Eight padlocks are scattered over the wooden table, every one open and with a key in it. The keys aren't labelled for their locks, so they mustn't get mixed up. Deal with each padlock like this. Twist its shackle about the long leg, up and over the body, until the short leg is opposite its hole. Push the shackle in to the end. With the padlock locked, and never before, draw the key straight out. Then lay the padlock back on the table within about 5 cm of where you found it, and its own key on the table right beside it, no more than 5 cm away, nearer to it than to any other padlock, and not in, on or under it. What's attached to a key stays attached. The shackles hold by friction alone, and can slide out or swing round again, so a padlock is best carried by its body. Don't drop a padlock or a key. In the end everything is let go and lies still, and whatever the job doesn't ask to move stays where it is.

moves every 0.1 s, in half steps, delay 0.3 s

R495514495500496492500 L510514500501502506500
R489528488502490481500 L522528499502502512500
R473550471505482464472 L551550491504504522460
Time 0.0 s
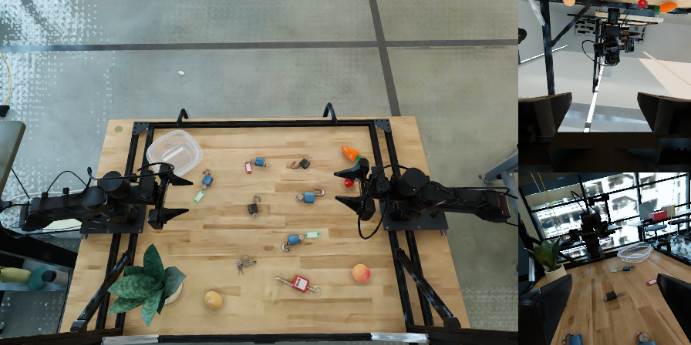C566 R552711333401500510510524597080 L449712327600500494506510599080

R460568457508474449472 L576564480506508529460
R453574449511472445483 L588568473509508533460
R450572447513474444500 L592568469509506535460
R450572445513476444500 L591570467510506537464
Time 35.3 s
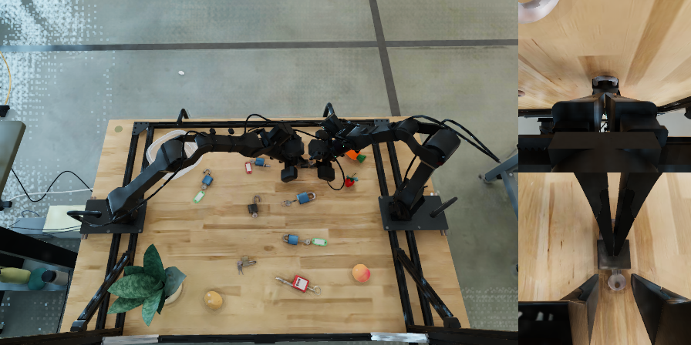C566 R546763375450587501504501600030 L540758377577564496504501600000

R500500502500498502492
R501500504500498502492
R500500502500498500481
R500498502500500500485
R500500502500500500492
R498500500500500500492
R498498500500500500492
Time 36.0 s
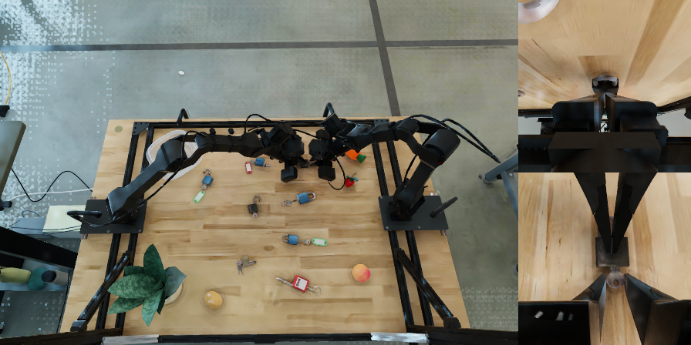C566 R547763376450587501503501600016 L540758377577564496504501600000

R504498501
R512500500
R520500500
R525500501
R524502499
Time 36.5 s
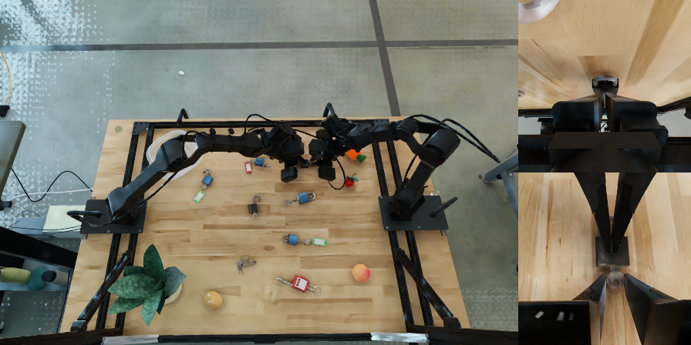C566 R547763376450587500503501600016 L540758377577564496504501600000

R520500498
R512500500
R504500499
hold
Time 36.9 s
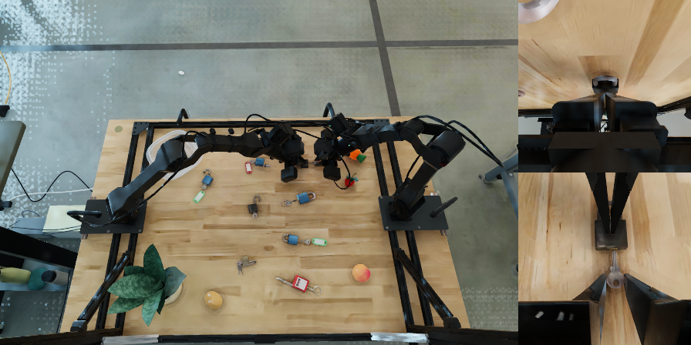C566 R552763376450587501503501600016 L540758377577564496504501600000

hold
R500500502500500500514 L502494500
R500500502500500500513 L502488500
R500496500500500500510 L496482503
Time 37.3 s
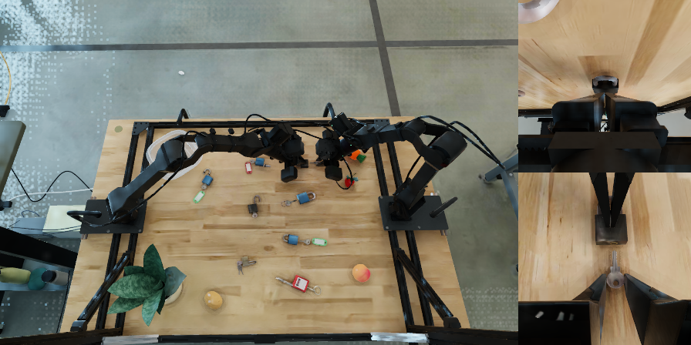C566 R553763376450587501503501600016 L540758377577564496504501600000

R500494500 L494476501
R498480500501498504500 L486464501501502506500
R496468501500496508500 L478454503502504510500
R482444504500492518473 L438452507502506520540
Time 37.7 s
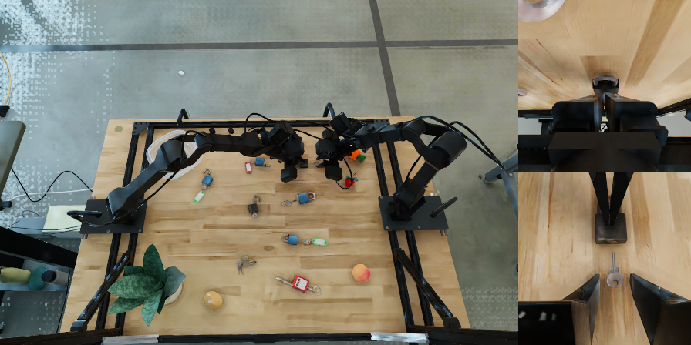C566 R553762375450587500503501600028 L539758377575566496504501600000

R469424508499490527473 L399458507504508530540
R442434514500488531484 L377480509505510536540
R424456518498488531500 L375500510505510536523
R422486518499488527500 L388510509505510532510
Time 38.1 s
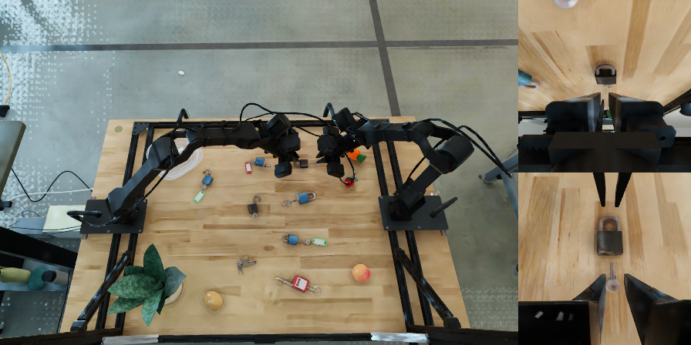C566 R550754376443582498499501600008 L530751377567574494507502600019

R428506517499490523500 L402514508506508527500
R449512511499494516500 L434510508506506519500
R469510507498496511500 L460506504504504511500
R488508502 L486496501
